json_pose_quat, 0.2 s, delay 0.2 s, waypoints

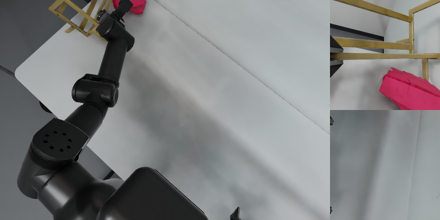R 246 -330 144, 77 22 -60, 27 -96 -1, 107. L 486 709 132, 28 77 -58, 21 -63 -74, 11. Camera 174 48 1052, 17 15 -98, 66 -75 0
{"right": {"position": [0.246, -0.330, 0.144], "rotation": [0.065, -0.885, -0.120, -0.445], "gripper": 0.107}, "left": {"position": [0.486, 0.709, 0.132], "rotation": [0.426, -0.888, -0.034, -0.171], "gripper": 0.011}}

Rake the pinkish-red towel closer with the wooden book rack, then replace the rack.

{"left": {"position": [0.475, 0.660, 0.132], "rotation": [0.414, -0.895, -0.048, -0.158], "gripper": 0.000}}
